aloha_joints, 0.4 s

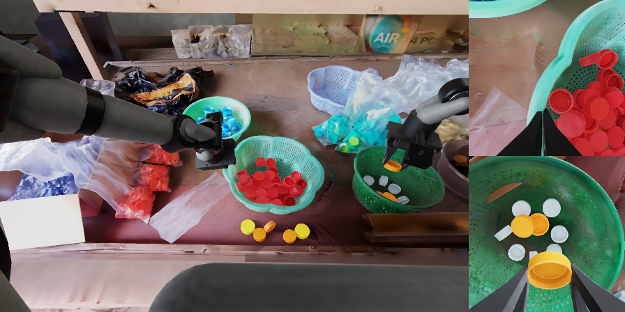R joints -59 63 -58 -78 -25 -60 -66, 453 -329 138, -9 5 -99, 43 90 1, 36. L joints -76 38 -101 -92 123 5 18, 501 87 86, 46 -31 -83, -11 -95 30, 1. Torso joints 612. Base. Camera 62 58 565, 69 1 -72, 2 -100 0
[-1.330, 0.660, -1.762, -1.598, 2.155, 0.089, 0.307, 0.01, -1.029, 1.097, -1.015, -1.357, -0.436, -1.040, -1.147, 0.40, 0.612, 0.000, 0.000, 0.000]

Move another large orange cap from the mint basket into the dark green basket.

[-1.330, 0.660, -1.762, -1.598, 2.155, 0.089, 0.307, 0.00, -1.023, 1.108, -1.012, -1.307, -0.409, -1.058, -1.164, 0.35, 0.612, 0.000, 0.000, 0.000]
